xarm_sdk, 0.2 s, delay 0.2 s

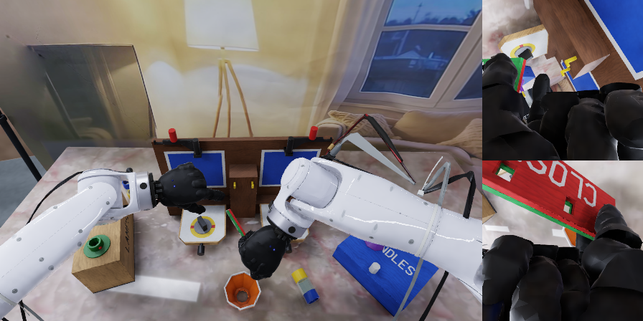R 355 -45 128, 19 -16 -97, 52 -82 24, 7, tips -7 -140 174, -8 -161 176, -18 -134 104, -4 -136 98, 14 -135 95. L 462 79 202, -15 -51 -85, 59 -74 34, 25, tips 11 135 194, 11 171 182, 1 131 108, 14 131 99, 30 132 94. Camera 84 -9 723, 71 2 -70, 3 -100 0
right.set_servo_cartesian([355.2, -44.8, 128.1, 166.2, -4.5, 33.3])
right.set_gripper_position(63)
right.move_thumb(-7.0, -140.2, 174.5)
right.move_index(-7.6, -160.8, 176.3)
right.move_middle(-17.9, -134.0, 104.1)
right.move_ring(-4.0, -136.0, 97.9)
right.move_little(13.6, -134.6, 95.1)
left.set_servo_cartesian([462.0, 78.7, 202.3, 158.5, 23.9, 29.4])
left.set_gripper_position(226)
left.move_thumb(10.7, 135.3, 194.2)
left.move_index(10.9, 171.5, 182.2)
left.move_middle(0.8, 130.6, 108.2)
left.move_ring(13.9, 130.9, 98.7)
left.move_little(30.2, 131.5, 93.9)

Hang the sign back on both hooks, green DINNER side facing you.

right.set_servo_cartesian([360.9, -35.5, 124.5, 160.0, -5.6, 40.5])
right.set_gripper_position(0)
right.move_thumb(-7.4, -140.3, 174.5)
right.move_index(-7.9, -161.3, 176.6)
left.set_servo_cartesian([462.0, 78.6, 202.3, 158.4, 23.9, 29.4])
left.set_gripper_position(252)
left.move_thumb(11.2, 135.4, 194.1)
left.move_index(11.2, 171.1, 182.0)
